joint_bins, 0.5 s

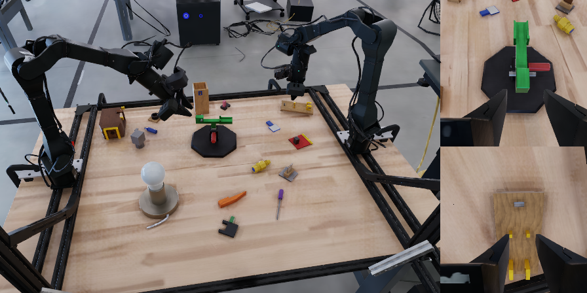R joints -63 101 66 -56 0 -41, 271 -330 64, 1 1 -100, 93 -37 0, 25. L joints 31 93 62 -22 28 31, 140 75 136, -12 -69 -72, -98 17 1, 34. Camera -659 95 726, 72 -11 -69, -15 -99 0

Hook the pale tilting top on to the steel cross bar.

128 128 128 128 129 129 210 128 128 128 128 128 128 112
